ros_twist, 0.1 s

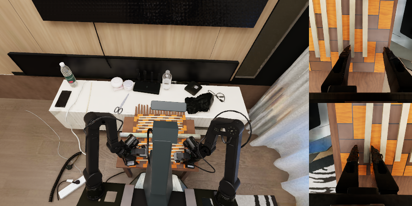R 135 -138 29, -3 36 -93, 100 2 -2, 14. L 126 138 34, 2 -38 -92, -100 -7 1, 49. Camera -147 26 1049, 56 3 -83, 6 -100 1

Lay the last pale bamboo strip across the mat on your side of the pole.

right_twist: {linear: {x: 0.008, y: -0.052, z: 0.197}, angular: {x: -0.02, y: 0.03, z: 0.02}}
right_gripper: {position: 0.022}
left_twist: {linear: {x: 0.015, y: 0.061, z: 0.168}, angular: {x: 0.04, y: 0.04, z: 0.01}}
left_gripper: {position: 0.080}
